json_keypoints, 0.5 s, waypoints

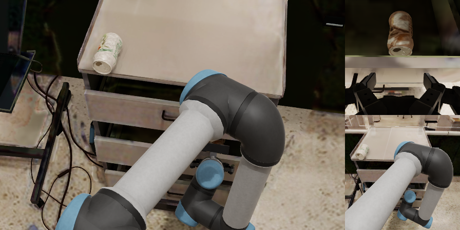R 585 -90 391, 61 -3 -80, -6 -100 0, 82. Camera -247 -56 1764, 59 7 -80, 12 -99 0
{"arm": {"points": [512.1, -85.5, 486.2, 587.6, -38.9, 390.8, 581.9, -140.4, 390.8]}}

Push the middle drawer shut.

{"arm": {"points": [508.7, -81.8, 493.5, 585.0, -34.9, 398.9, 579.4, -136.6, 398.7]}}
